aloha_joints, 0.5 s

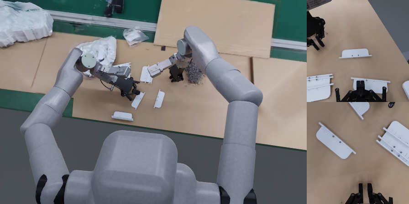R joints 89 7 -127 -44 40 -5 63, 514 -81 20, -10 19 -98, 87 49 0, 10. L joints -50 33 60 -57 -24 -8 -80, 432 70 27, -22 -80 -56, -96 27 -1, 0. Camera -15 -25 1175, 34 2 -94, 7 -100 0
[-0.875, 0.571, 1.040, -0.991, -0.427, -0.142, -1.389, 0.00, 1.556, 0.130, -2.219, -0.772, 0.694, -0.095, 1.108, 0.14]

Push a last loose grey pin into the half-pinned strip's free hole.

[-0.875, 0.571, 1.040, -0.991, -0.427, -0.142, -1.389, 0.00, 1.541, 0.118, -2.222, -0.744, 0.691, -0.115, 1.111, 0.15]
